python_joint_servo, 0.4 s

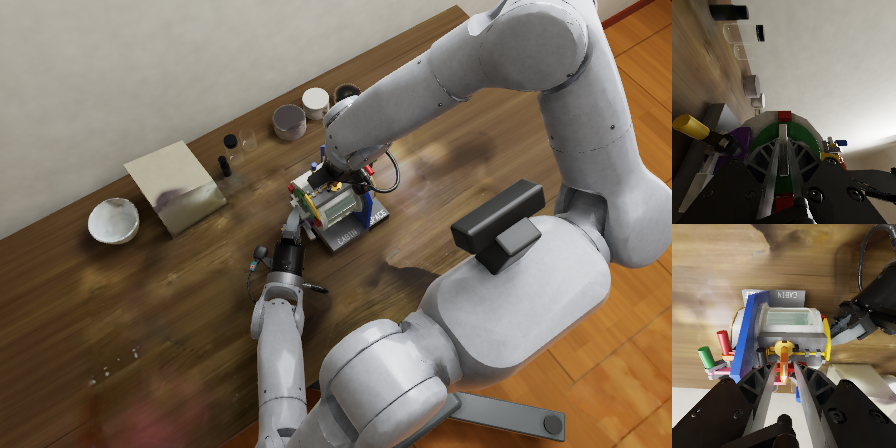R joints -131 98 122 -106 21 -10 27, 397 0 233, 27 1 -96, -3 100 0, 19. L joints -83 54 120 -88 -111 14 -28, 420 79 131, 75 -66 2, -3 -1 100, 9. Camera -34 286 1134, 35 -23 -91, -56 -83 0
right.servo_j([-2.286, 1.707, 2.123, -1.849, 0.374, -0.181, 0.477])
right.gripper.move(0.019)
left.servo_j([-1.443, 0.942, 2.103, -1.542, -1.931, 0.240, -0.491])
left.gripper.move(0.009)

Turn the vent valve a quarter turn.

left.servo_j([-1.440, 0.941, 2.101, -1.548, -1.931, 0.239, -0.488])
left.gripper.move(0.022)
